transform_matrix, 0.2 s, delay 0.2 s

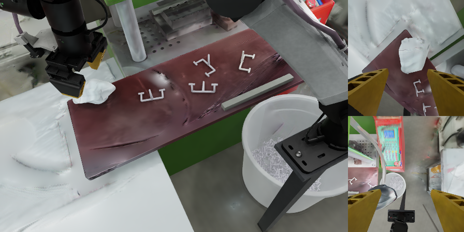R 272 -241 389, 49 2 -87, 1 -100 -1, 94. L 327 589 161, 13 16 -98, 77 -64 0, 73. Camera -112 535 520, 57 -16 -81, -41 -90 -11
right matrix: 0.873 0.014 0.488 0.272 0.007 -1.000 0.017 -0.241 0.488 -0.011 -0.873 0.389; gripper: 0.094
left matrix: 0.627 0.768 0.128 0.327 0.751 -0.640 0.159 0.589 0.205 -0.004 -0.979 0.161; gripper: 0.073

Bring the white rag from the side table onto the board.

right matrix: 0.872 0.015 0.489 0.272 0.007 -1.000 0.017 -0.241 0.489 -0.011 -0.872 0.389
left matrix: 0.623 0.770 0.141 0.332 0.751 -0.639 0.170 0.590 0.221 0.000 -0.975 0.161
